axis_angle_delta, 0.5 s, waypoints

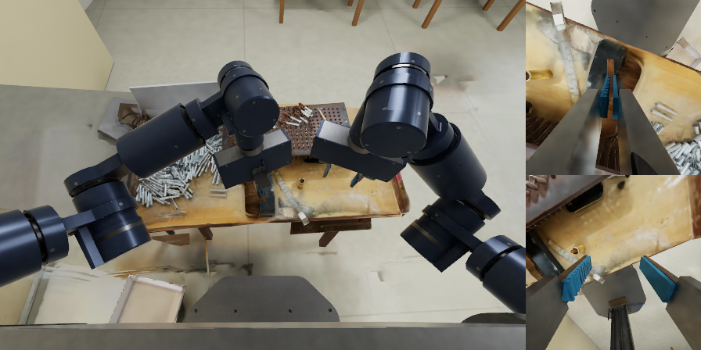R 444 -181 116, 9 -3 -100, -39 -92 -1, 59. L 437 6 60, -14 -11 -98, -39 92 -5, 4. Base. Head 0 60. Camera 156 1 629, 50 0 -87, 0 -100 0

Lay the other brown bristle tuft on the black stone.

right position: -3.4 -7.0 2.3; rotation: -0.30 -0.66 0.69 5.9; gripper: 6.0
left position: 0.2 -1.4 -2.3; rotation: -0.97 -0.17 -0.15 1.1; gripper: 1.7
base: 0.0 0.0 -0.1
